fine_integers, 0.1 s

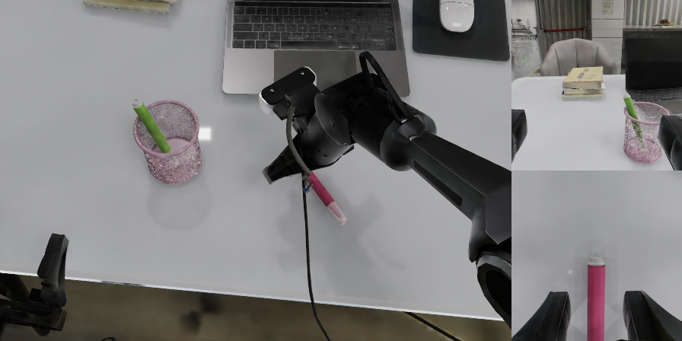R 376 -43 44, 22 15 -96, 60 -80 1, 34. L 180 271 197, 100 -9 2, -9 -99 -6, 89. Camera 8 4 733, 45 3 -89, 7 -100 0
37637,-4251,4441,-28859,-9706,-3942,3442,18037,27080,19691,21731,-1626,22282,8920

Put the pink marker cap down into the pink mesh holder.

38623,-3514,2480,-29447,-9719,-1624,3302,18039,27078,19694,21727,-1622,22281,8920
